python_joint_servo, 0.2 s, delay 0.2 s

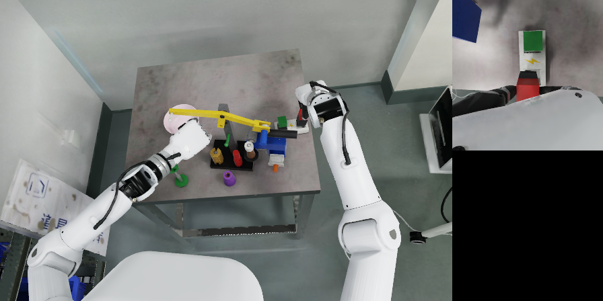R joints -79 -17 40 -52 51 -1 58, 658 -179 95, -6 28 -96, 99 15 -1, 24, tips -39 127 189, -45 170 207, -50 121 152, -70 125 143, -91 130 136. L joints -56 37 -48 -101 -69 -9 -32, 560 124 90, 46 2 -89, 54 -80 26, 20, tips 22 100 201, 22 157 213, 33 118 159, 55 122 155, 77 127 151. Camera 123 -129 908, 44 18 -88, 9 -98 -15
right.servo_j([-1.376, -0.291, 0.701, -0.910, 0.888, -0.018, 1.015])
right.gripper.move(0.024)
right.move_thumb(-0.039, 0.127, 0.189)
right.move_index(-0.045, 0.170, 0.207)
right.move_middle(-0.050, 0.121, 0.152)
right.move_ring(-0.070, 0.125, 0.143)
right.move_little(-0.091, 0.130, 0.136)
left.servo_j([-0.976, 0.639, -0.832, -1.761, -1.208, -0.164, -0.561])
left.gripper.move(0.020)
left.move_thumb(0.022, 0.100, 0.201)
left.move_index(0.022, 0.157, 0.213)
left.move_middle(0.033, 0.118, 0.159)
left.move_ring(0.055, 0.122, 0.155)
left.move_little(0.077, 0.127, 0.151)

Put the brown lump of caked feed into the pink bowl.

right.servo_j([-1.412, -0.232, 0.786, -0.847, 0.974, -0.020, 0.997])
right.gripper.move(0.000)
left.servo_j([-1.084, 0.599, -0.815, -1.515, -1.130, -0.275, -0.503])
left.gripper.move(0.000)
